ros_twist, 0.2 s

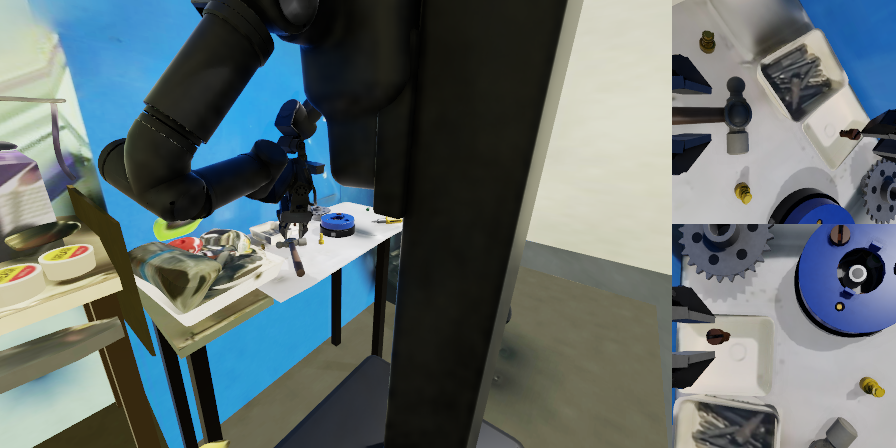R 386 -137 79, 0 0 -100, -7 100 0, 25. L 220 15 69, 44 -24 -86, -57 -82 -6, 35. Camera -402 537 393, 62 -70 -35, -75 -66 0

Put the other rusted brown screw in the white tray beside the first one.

right_twist: {linear: {x: -0.003, y: -0.002, z: -0.010}, angular: {x: 0.00, y: 0.00, z: 0.00}}
right_gripper: {position: 0.025}
left_twist: {linear: {x: 0.000, y: 0.000, z: 0.000}, angular: {x: 0.00, y: 0.00, z: 0.00}}
left_gripper: {position: 0.036}
